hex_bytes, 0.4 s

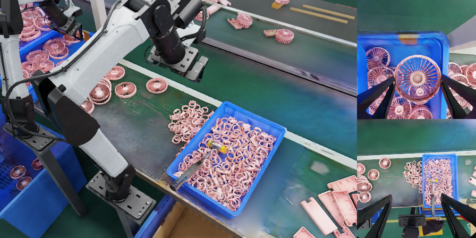R 12 456 572, 26 89 38, 82 1 -57, 98. L -465 658 1072, 20 92 33, 88 -2 -48, 89. Camera 775, 0 75 66, 100 0 0

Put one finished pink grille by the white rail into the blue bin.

80080080080080080000078272AA257E67EF7F9368
